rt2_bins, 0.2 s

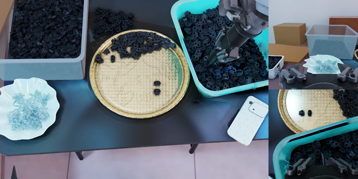R 545 -407 93, 8 28 -96, 94 -34 -2, 16. L 416 194 144, 95 -18 -25, -18 -98 2, 90. Camera 165 -58 915, 40 -13 -90, -31 -95 0

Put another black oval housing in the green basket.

0 128 129 123 128 129 129 169 128 128 128 128 128 128 0
